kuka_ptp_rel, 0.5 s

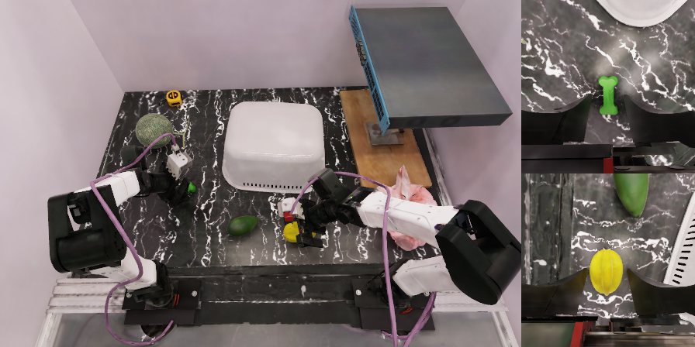R joints 40 81 36 -17 -35 -48, 164 -68 37, -9 68 -73, 99 12 -1, 81. L joints 12 90 42 -18 38 54, 312 293 26, 44 -52 -73, -76 -65 0, 65. Camera -116 24 852, 50 2 -86, 0 -100 -2

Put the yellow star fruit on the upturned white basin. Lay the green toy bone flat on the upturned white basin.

R: PTP_REL {A1 -0.04, A2 -0.07, A3 -0.02, A4 0.05, A5 -0.07, A6 0.08}
R: GRIP(56.8)
L: PTP_REL {A1 0.02, A2 -0.06, A3 0.06, A4 -0.26, A5 0.06, A6 0.10}
L: GRIP(39.7)
